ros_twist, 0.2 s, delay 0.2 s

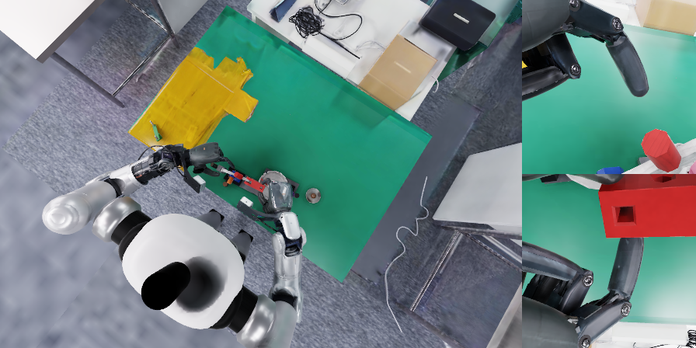R 351 -37 216, 6 49 -87, 91 34 25, 26, tips 74 130 60, 55 129 143, 33 96 74, 11 104 76, -12 113 68. L 320 118 216, 6 -75 -66, -68 45 -57, 67, tips 57 -115 107, 1 -156 154, -10 -96 73, -31 -98 75, -50 -97 68. Camera 291 -68 1117, 11 7 -99, 59 -80 1

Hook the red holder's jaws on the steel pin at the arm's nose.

right_twist: {linear: {x: 0.002, y: 0.000, z: -0.010}, angular: {x: 0.00, y: 0.02, z: 0.00}}
right_gripper: {position: 0.017}
right_thumb: {thumb_x: 0.000, thumb_y: 0.000, thumb_z: 0.000}
right_index: {index_x: 0.000, index_y: 0.000, index_z: 0.000}
right_middle: {middle_x: 0.000, middle_y: 0.000, middle_z: 0.000}
right_ring: {ring_x: 0.000, ring_y: 0.000, ring_z: 0.000}
right_little: {little_x: 0.000, little_y: 0.000, little_z: 0.000}
left_twist: {linear: {x: 0.000, y: 0.000, z: 0.000}, angular: {x: 0.00, y: 0.00, z: 0.00}}
left_gripper: {position: 0.072}
left_thumb: {thumb_x: 0.000, thumb_y: 0.000, thumb_z: 0.000}
left_index: {index_x: 0.000, index_y: 0.000, index_z: 0.000}
left_middle: {middle_x: 0.000, middle_y: 0.000, middle_z: 0.000}
left_ring: {ring_x: 0.000, ring_y: 0.000, ring_z: 0.000}
left_little: {little_x: 0.000, little_y: 0.000, little_z: 0.000}
